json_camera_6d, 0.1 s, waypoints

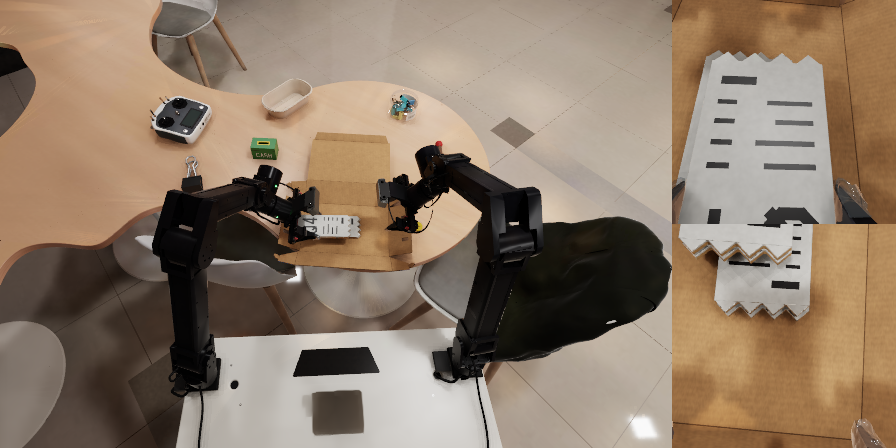R 146 -27 969, -56 42 71, 2 -85 52, 86. L -53 3 977, 78 35 52, -2 84 -54, 70. Camera 875, 1 -53 -85
{"right": {"position": [0.146, -0.027, 0.969], "rotation": [-0.827, -0.312, -0.469, 0.024, -0.851, 0.525], "gripper": 0.086}, "left": {"position": [-0.053, 0.003, 0.977], "rotation": [0.626, -0.409, -0.664, -0.020, 0.843, -0.538], "gripper": 0.070}}

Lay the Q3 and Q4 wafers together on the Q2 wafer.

{"right": {"position": [0.147, -0.026, 0.968], "rotation": [-0.832, -0.314, -0.457, 0.032, -0.850, 0.525], "gripper": 0.088}, "left": {"position": [-0.037, -0.005, 0.986], "rotation": [0.630, -0.416, -0.655, -0.005, 0.842, -0.539], "gripper": 0.063}}
